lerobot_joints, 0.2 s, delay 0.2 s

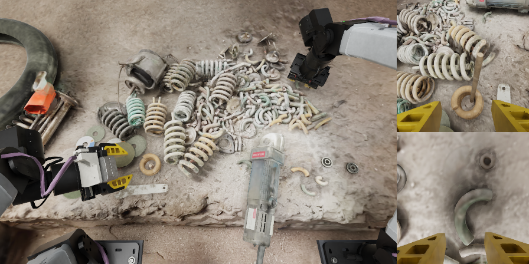R joints 11 131 101 -45 13 39, 495 -252 36, 30 -17 -94, -49 -87 0, 33. L joints 24 62 29 -56 60 107, 186 237 124, 37 -79 -50, -93 -26 -27, 44. Camera 40 77 582, 45 0 -89, 0 -100 0
{"right_j1.pos": 10.7, "right_j2.pos": 130.6, "right_j3.pos": 100.8, "right_j4.pos": -44.8, "right_j5.pos": 12.9, "right_j6.pos": 38.7, "right_grip.pos": 35, "left_j1.pos": 24.2, "left_j2.pos": 62.2, "left_j3.pos": 29.2, "left_j4.pos": -55.6, "left_j5.pos": 60.0, "left_j6.pos": 106.6, "left_grip.pos": 47}

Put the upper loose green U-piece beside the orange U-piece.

{"right_j1.pos": 10.2, "right_j2.pos": 133.6, "right_j3.pos": 102.5, "right_j4.pos": -43.4, "right_j5.pos": 12.2, "right_j6.pos": 37.6, "right_grip.pos": 36, "left_j1.pos": 24.2, "left_j2.pos": 62.2, "left_j3.pos": 29.2, "left_j4.pos": -55.6, "left_j5.pos": 60.0, "left_j6.pos": 106.6, "left_grip.pos": 47}
